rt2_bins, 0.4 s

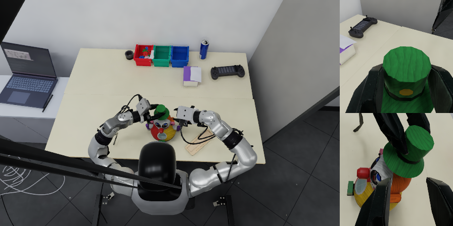R 284 -49 296, 34 80 -49, 91 -16 37, 35. L 313 18 283, 43 -87 -25, -90 -44 1, 40. Camera -110 -47 1058, 47 3 -88, 2 -100 -2

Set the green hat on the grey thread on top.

0 128 128 128 128 128 128 148 126 128 127 127 126 129 255
